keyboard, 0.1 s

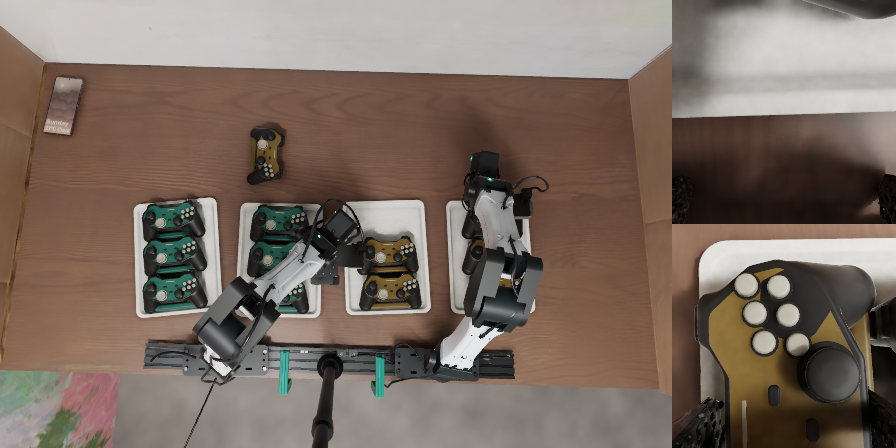R 414 1100 209, 50 87 -6, 1 -8 -100, 63. L -3 1133 108, 13 99 0, -1 0 -100, 92. Camera 1147, 1 99 17, 100 -1 0

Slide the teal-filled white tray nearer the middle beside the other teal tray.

R> x35 L> a7 j1
